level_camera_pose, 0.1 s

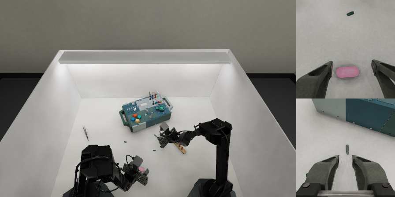R 87 932 488, -50 73 47, 68 1 73, 23. L -30 922 288, 38 71 59, 86 -3 -51, 60. Camera 975, 1 74 67, 100 -1 0
R522733372450573547568501573023 L492731322538571559586497449060

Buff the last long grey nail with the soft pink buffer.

R520732373449571548568501573023 L491734321535573559586499450060
